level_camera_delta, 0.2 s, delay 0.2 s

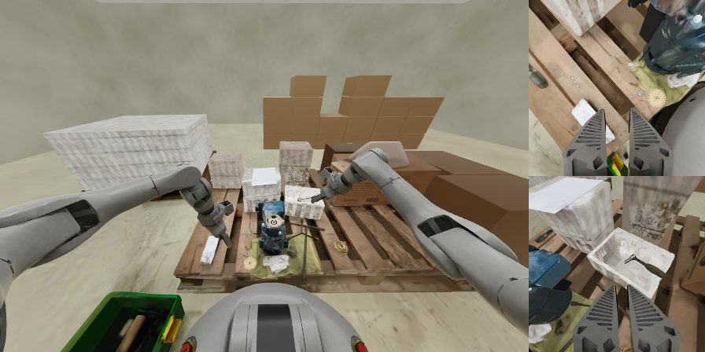R 279 525 639, -26 85 46, 87 1 49, 23. L -187 619 453, 11 98 14, 76 1 -65, 55. Base. Camera 707, 0 50 87, 100 0 0

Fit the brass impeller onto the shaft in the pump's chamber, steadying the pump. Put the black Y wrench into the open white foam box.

R477517485493515511499 L528497478497530507501 B500500500
